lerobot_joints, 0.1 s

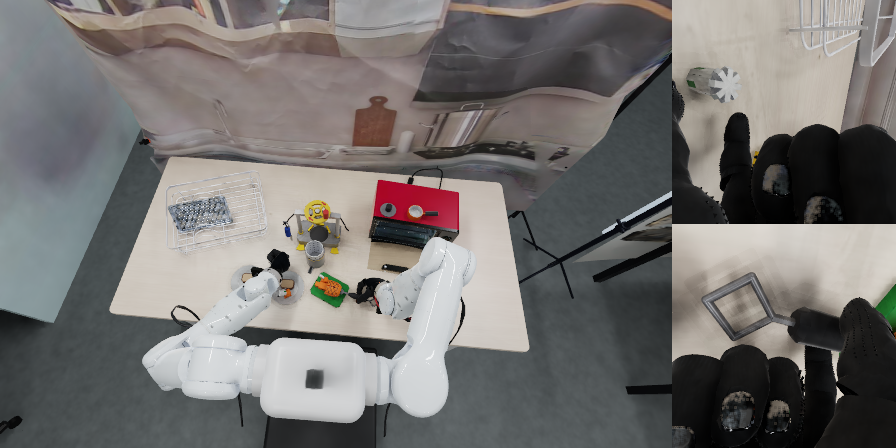R joints 10 -73 -82 -111 66 -2 -44, 312 -114 27, -32 76 -57, -74 17 65, 17, tips 0 -140 190, 5 -167 184, -4 -127 90, 6 -125 86, 10 -127 69. L joints 88 -45 -49 -104 120 -5 -20, 423 225 39, 27 50 -82, 88 -47 0, 36, tips -31 135 191, -25 177 184, -11 134 94, -1 132 79, 10 126 67. Camera -47 -36 1305, 46 2 -89, 7 -100 1
{"right_j1.pos": 9.7, "right_j2.pos": -72.8, "right_j3.pos": -82.2, "right_j4.pos": -110.9, "right_j5.pos": 66.5, "right_j6.pos": -2.2, "right_j7.pos": -44.5, "right_grip.pos": 19, "right_thumb_x.pos": 0.1, "right_thumb_y.pos": -140.2, "right_thumb_z.pos": 190.4, "right_index_x.pos": 5.0, "right_index_y.pos": -167.2, "right_index_z.pos": 184.1, "right_middle_x.pos": -3.9, "right_middle_y.pos": -127.0, "right_middle_z.pos": 90.1, "right_ring_x.pos": 6.4, "right_ring_y.pos": -125.3, "right_ring_z.pos": 85.8, "right_little_x.pos": 10.3, "right_little_y.pos": -126.5, "right_little_z.pos": 69.1, "left_j1.pos": 88.3, "left_j2.pos": -45.2, "left_j3.pos": -49.3, "left_j4.pos": -104.2, "left_j5.pos": 120.5, "left_j6.pos": -5.4, "left_j7.pos": -19.5, "left_grip.pos": 40, "left_thumb_x.pos": -31.5, "left_thumb_y.pos": 135.0, "left_thumb_z.pos": 190.9, "left_index_x.pos": -24.7, "left_index_y.pos": 176.6, "left_index_z.pos": 184.4, "left_middle_x.pos": -11.0, "left_middle_y.pos": 134.0, "left_middle_z.pos": 94.5, "left_ring_x.pos": -1.4, "left_ring_y.pos": 131.9, "left_ring_z.pos": 79.5, "left_little_x.pos": 9.9, "left_little_y.pos": 125.7, "left_little_z.pos": 67.1}

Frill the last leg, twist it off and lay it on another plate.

{"right_j1.pos": 9.7, "right_j2.pos": -72.8, "right_j3.pos": -82.2, "right_j4.pos": -110.9, "right_j5.pos": 66.5, "right_j6.pos": -2.2, "right_j7.pos": -44.5, "right_grip.pos": 0, "right_thumb_x.pos": 0.0, "right_thumb_y.pos": -140.3, "right_thumb_z.pos": 190.3, "right_index_x.pos": 4.7, "right_index_y.pos": -167.7, "right_index_z.pos": 184.4, "right_middle_x.pos": -3.9, "right_middle_y.pos": -127.0, "right_middle_z.pos": 90.1, "right_ring_x.pos": 6.3, "right_ring_y.pos": -125.3, "right_ring_z.pos": 85.7, "right_little_x.pos": 10.4, "right_little_y.pos": -126.5, "right_little_z.pos": 69.2, "left_j1.pos": 88.2, "left_j2.pos": -45.2, "left_j3.pos": -48.9, "left_j4.pos": -100.5, "left_j5.pos": 121.7, "left_j6.pos": -2.9, "left_j7.pos": -15.1, "left_grip.pos": 43, "left_thumb_x.pos": -31.2, "left_thumb_y.pos": 135.2, "left_thumb_z.pos": 190.8, "left_index_x.pos": -24.5, "left_index_y.pos": 176.3, "left_index_z.pos": 184.3, "left_middle_x.pos": -11.0, "left_middle_y.pos": 134.0, "left_middle_z.pos": 94.5, "left_ring_x.pos": -1.5, "left_ring_y.pos": 131.9, "left_ring_z.pos": 79.4, "left_little_x.pos": 9.9, "left_little_y.pos": 125.7, "left_little_z.pos": 67.1}
